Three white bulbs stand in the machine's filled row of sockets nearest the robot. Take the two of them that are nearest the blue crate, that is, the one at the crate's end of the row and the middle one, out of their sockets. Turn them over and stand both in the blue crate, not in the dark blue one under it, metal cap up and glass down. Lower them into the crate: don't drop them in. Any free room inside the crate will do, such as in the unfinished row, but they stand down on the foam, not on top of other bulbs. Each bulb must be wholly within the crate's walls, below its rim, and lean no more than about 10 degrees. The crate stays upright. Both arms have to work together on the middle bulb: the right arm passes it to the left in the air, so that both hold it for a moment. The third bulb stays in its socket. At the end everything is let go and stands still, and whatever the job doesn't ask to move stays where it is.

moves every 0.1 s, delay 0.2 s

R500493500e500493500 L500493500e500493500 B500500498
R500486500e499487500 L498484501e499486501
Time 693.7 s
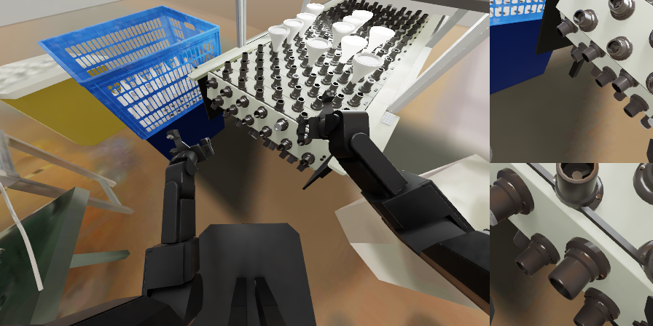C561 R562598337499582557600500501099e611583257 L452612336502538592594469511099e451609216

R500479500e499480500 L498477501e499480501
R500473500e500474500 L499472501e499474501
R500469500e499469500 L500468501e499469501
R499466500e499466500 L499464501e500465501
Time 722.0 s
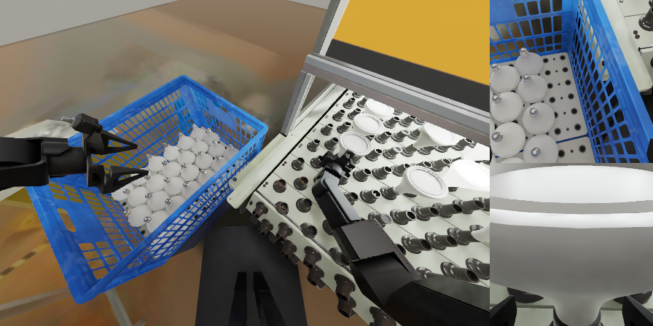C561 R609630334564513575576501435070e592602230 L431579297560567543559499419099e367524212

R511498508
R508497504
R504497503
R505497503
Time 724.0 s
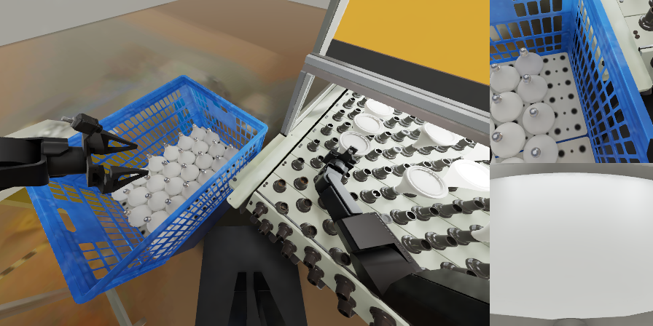C561 R614630338565513575575500434052e593601233 L431579297560567543559499419099e367524212

R500500499500500500460
R499500499500500500460
hold
hold
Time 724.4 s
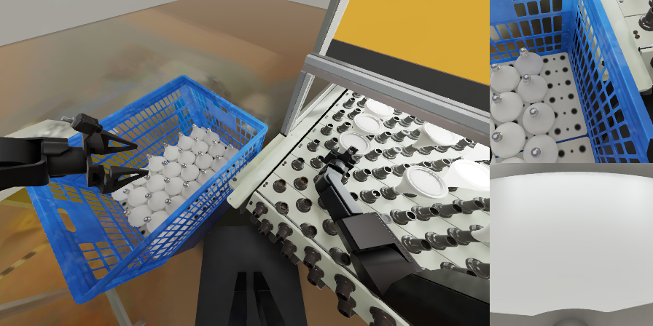C561 R614630338565512575575500434052e593601233 L431579297560567543559499419099e367524212

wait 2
R500492500
R500484500
R499473501
R498466500
R490468492
R482473484
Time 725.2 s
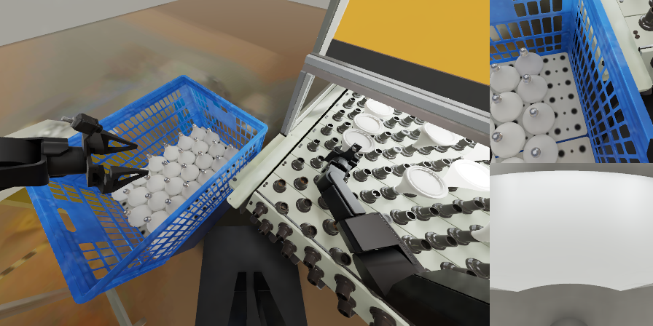C561 R615625337566515573574500433051e594601232 L431579297560567543559499419099e367524212

R465476470
R457473461
R446471461503493506490 L503499500501500499500
R442469465505491510490 L506499500502500497500
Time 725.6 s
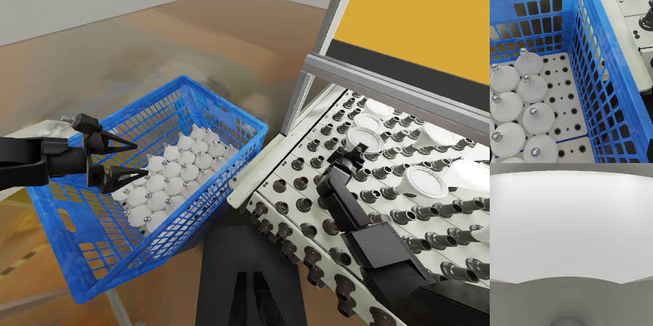C561 R609615328568513572573498432051e596600226 L431579297560567543559499419099e367524212

R439466474508486517490 L513499498504500495500
R435469483509481524490 L518499497505501493500
R440469488510481526490 L528499493507501488493
R445471493510480528490 L532500494509501487493
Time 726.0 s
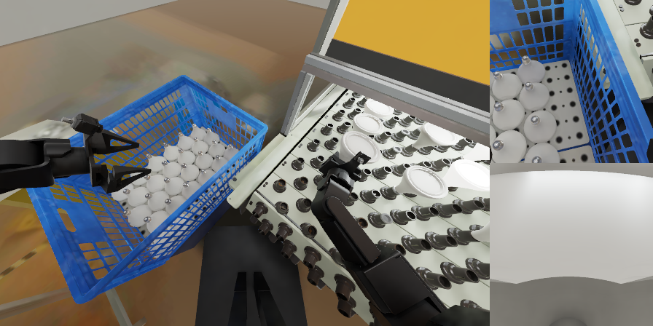C561 R585605315550520584583518447051e595600213 L435578297564561547559499420099e367528211

R451471496510482527490 L539499492509501484491
R456471496510483526490 L540498493510501483495
R455473497510482526490 L541497493511502483492
R456475496509482525490 L540499494510501483495
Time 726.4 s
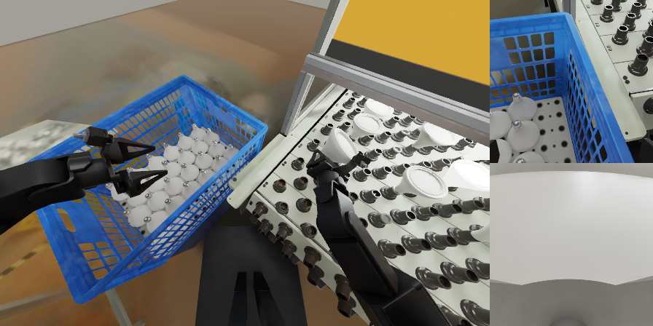C561 R564598314517524596581552473051e592600206 L446579296573543554559500419088e370540208

R457477496508483525490 L540497495510501482492
R457477497508483525490e485502492 L540497494510501482495
R456478497508483525490 L538498495510501483492
R456483498507483525490 L537498495510500483495
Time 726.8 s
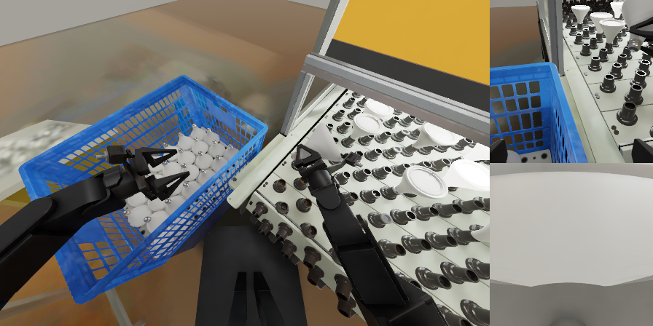C561 R544588312481512597558582502051e590600202 L461578294580516558558500419078e379561204

R456487499506482524490 L533499497508500485493
R453487500506481524490 L529501498507500487500
R452483502507481524490 L523502500506500490495
R452484502507482523490 L521501499504500490500
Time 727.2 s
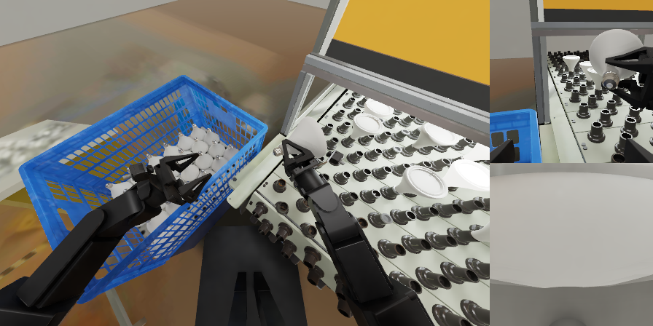C561 R524578310453485587514596524051e584602203 L477577292581486557558502418067e394580201

R460489502505485518490 L517502500504500492500
R465492501503487515490 L514501500503500494500
R476494501503492510490 L509502501502500497500
R482495501502495507490 L507500501501500497500
